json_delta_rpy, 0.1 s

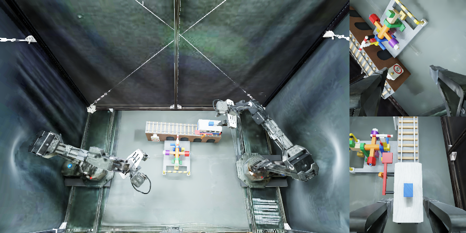R 219 -226 268, 2 57 -82, 100 -3 0, 44. L -8 157 259, 20 -47 -86, -60 63 -49, 60. Camera -228 7 1228, 44 0 -90, 0 -100 0

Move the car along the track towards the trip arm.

{"right": {"grip": 0.70}, "left": {"position": {"x": -1.4, "y": 2.9, "z": 0.9}, "rotation": {"roll": -1.2, "pitch": 3.0, "yaw": 2.3}, "grip": 0.97}}
